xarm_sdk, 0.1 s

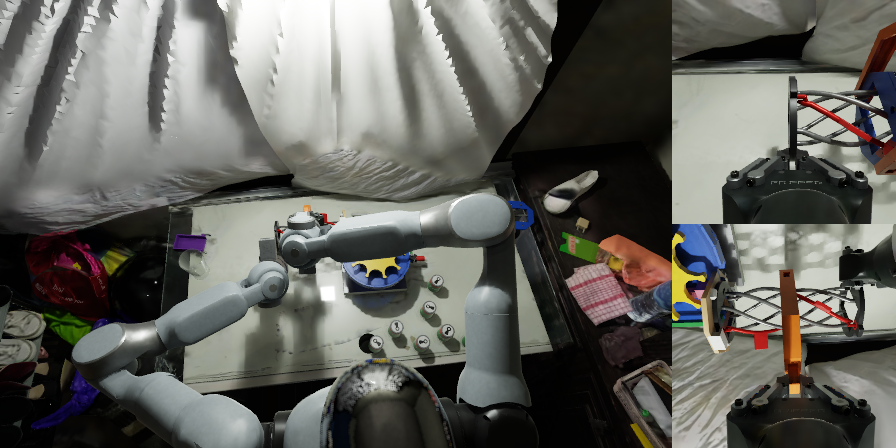R 557 91 264, 67 1 -74, 1 100 3, 13. L 521 186 118, 63 0 -77, 1 -100 1, 7. Camera 14 46 1230, 46 -3 -89, -8 -100 0
right.set_servo_cartesian([557.2, 90.7, 264.0, 177.8, 42.4, 177.7])
right.set_gripper_position(105)
left.set_servo_cartesian([520.6, 185.9, 118.2, 179.5, -39.4, 0.9])
left.set_gripper_position(60)

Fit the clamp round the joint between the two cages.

right.set_servo_cartesian([554.6, 88.1, 260.1, 177.8, 42.3, 177.2])
right.set_gripper_position(0)
left.set_gripper_position(0)
